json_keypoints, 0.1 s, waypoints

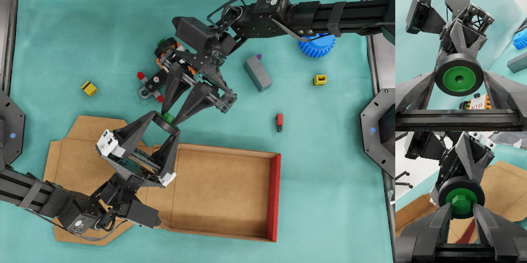R 9 44 167, -74 62 -27, 67 70 -24, 25. L -13 59 166, 75 -61 25, -32 -66 -68, 60. Camera -160 13 786, 22 -2 -98, -1 -100 2
{"right": {"points": [98.1, -29.5, 199.1, -5.9, 28.6, 172.6, 24.1, 60.0, 161.7]}, "left": {"points": [-102.7, 132.6, 136.1, -25.4, 32.6, 139.3, -0.2, 85.6, 193.3]}}

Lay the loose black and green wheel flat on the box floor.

{"right": {"points": [96.8, -28.4, 199.0, 0.5, 37.7, 169.6, 13.8, 51.9, 164.8]}, "left": {"points": [-101.6, 131.7, 137.0, -17.5, 45.6, 154.1, -5.3, 71.6, 180.4]}}
